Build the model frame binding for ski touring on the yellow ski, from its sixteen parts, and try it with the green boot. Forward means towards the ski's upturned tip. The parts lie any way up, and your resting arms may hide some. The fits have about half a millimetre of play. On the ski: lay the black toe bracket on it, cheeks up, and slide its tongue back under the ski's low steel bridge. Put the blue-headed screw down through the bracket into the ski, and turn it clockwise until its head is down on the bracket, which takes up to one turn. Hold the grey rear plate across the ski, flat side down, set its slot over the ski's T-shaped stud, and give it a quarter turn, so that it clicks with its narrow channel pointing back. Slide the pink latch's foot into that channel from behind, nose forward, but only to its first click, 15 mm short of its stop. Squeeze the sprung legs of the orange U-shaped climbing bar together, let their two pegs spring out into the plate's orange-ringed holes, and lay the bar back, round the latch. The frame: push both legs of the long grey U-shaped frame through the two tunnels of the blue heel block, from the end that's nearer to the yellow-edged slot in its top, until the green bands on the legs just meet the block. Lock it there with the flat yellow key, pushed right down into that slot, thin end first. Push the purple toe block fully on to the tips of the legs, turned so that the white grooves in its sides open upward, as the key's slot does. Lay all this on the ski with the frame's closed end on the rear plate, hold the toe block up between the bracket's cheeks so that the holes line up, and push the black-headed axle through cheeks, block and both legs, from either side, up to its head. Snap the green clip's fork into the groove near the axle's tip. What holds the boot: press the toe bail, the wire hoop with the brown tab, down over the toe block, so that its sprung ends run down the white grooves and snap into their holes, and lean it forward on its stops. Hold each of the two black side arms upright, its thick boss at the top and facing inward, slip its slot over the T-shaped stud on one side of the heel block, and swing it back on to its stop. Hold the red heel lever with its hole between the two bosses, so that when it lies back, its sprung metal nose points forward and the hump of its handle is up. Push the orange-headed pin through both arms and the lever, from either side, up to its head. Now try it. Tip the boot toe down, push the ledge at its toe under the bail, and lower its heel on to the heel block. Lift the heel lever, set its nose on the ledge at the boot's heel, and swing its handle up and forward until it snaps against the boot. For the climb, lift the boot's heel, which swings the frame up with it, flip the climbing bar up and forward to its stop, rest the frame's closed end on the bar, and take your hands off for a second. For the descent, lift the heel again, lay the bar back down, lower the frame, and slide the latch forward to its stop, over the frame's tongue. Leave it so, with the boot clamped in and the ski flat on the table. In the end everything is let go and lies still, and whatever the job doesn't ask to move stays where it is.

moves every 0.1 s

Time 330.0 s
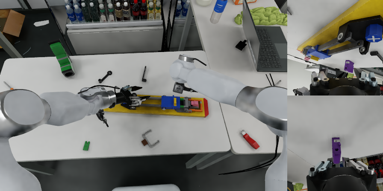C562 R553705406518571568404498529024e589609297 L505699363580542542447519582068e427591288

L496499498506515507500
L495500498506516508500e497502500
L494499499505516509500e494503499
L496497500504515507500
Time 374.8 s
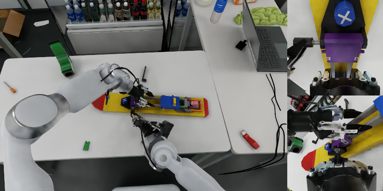C562 R487712341454551573570571495017e591695234 L516712355571571496507500600048e429612292

R501500508e503497510
R501500507e503496510
R501500507
R501500504
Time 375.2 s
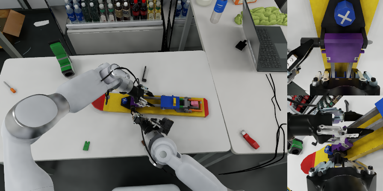C562 R487712344454551573570571495017e591694237 L516712355571571496507500600048e429612292

R501500504
R501500506
R501500504
R501500503
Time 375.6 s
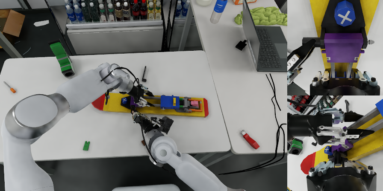C562 R487712345454551572570571495017e591694238 L516712355571571496506499600048e429612292

R501500503
R501500503
R501500503
R501500502
R501500502
R501500503
R501500503
R501500502
R501500502
R501500503
R501500503
R501500502500501500514 L500500500500500499514
R500500501500501500508 L500500500500500499508
R500500501500500500505 L500501500500500500505
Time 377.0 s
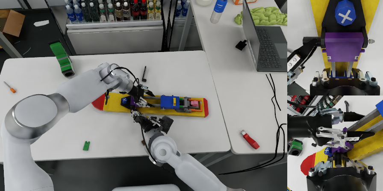C562 R487712346454551573570571495025e591694238 L516712355571570495507500600056e428611292

R500500499
R504496493 L494495502
R507492487 L488489502
R508490482 L484484503
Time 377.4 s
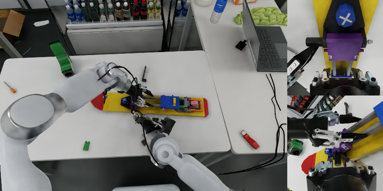C562 R489710343454551573571571495024e593693236 L513709355571570495507500600056e426610291

R508489481 L483483503
R505493488 L484480501499499500500
R501497495 L486476501497497498500
R500501498 L488479497494493495500
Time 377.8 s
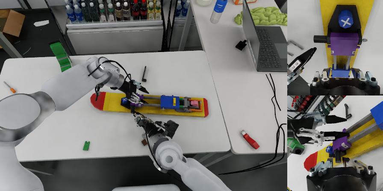C562 R491707340454551573570571495024e595693234 L507701355573568495503503600056e421606288

R500501498 L488484492491489492500
R500501498 L487488488489488491500
L487489487488488491500
L488490487488488492500
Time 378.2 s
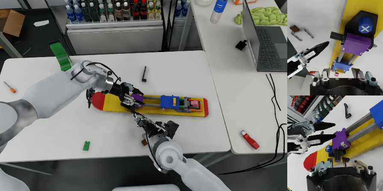C562 R491708339454551573570571495024e595693234 L502696351582558499487520597056e409606282

L488491487488488492500
L488491486489488491500
L487493486489487491500
L487495485488487492500
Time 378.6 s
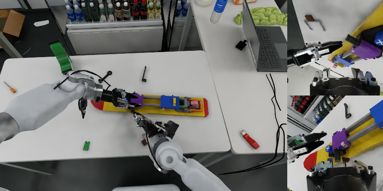C562 R491708339454551573570571495024e595693234 L496692346588547507473538588056e398608274

L487495484488488492500
L487495484488488491500
L486497485488488492500
L487498485488488492500e481502479
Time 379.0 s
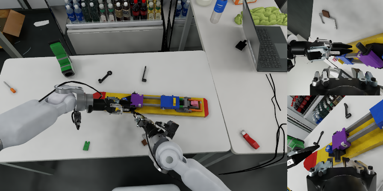C562 R491708339454551573570571495024e595693234 L491690340591537516464557574056e389611264

L487497485488488492500
L485499484488488492500
L485498485488488492500
L486500484487488492500
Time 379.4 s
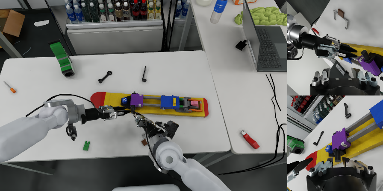C562 R491708339454551573570571495024e595693234 L485688335592529528460573555056e382612254

L487500484488488492500
L487500484488488492500
L487500484487488492500
L486501484487488492500
